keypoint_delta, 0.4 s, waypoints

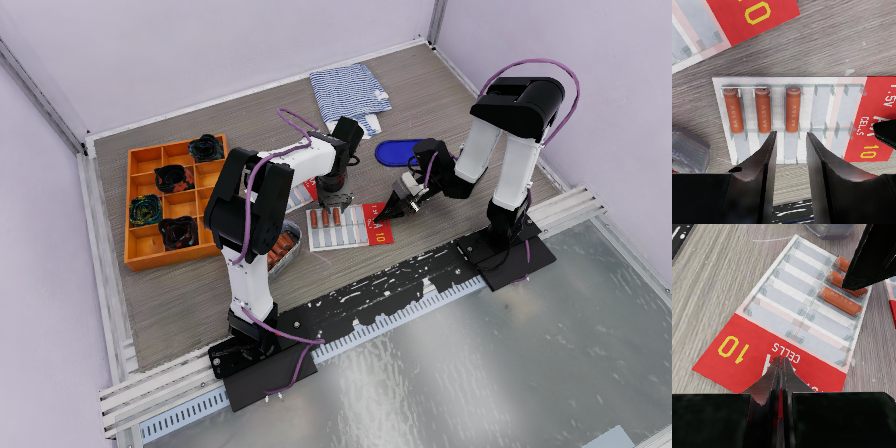R 106 852 522, -84 27 -46, -53 -25 81, 0. L -4 818 540, 0 95 32, 99 -5 14, 23. Camera 873, 0 86 51, 100 0 0

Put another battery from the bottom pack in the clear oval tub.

R515517491504511503504515504 L507508509496500495505500498
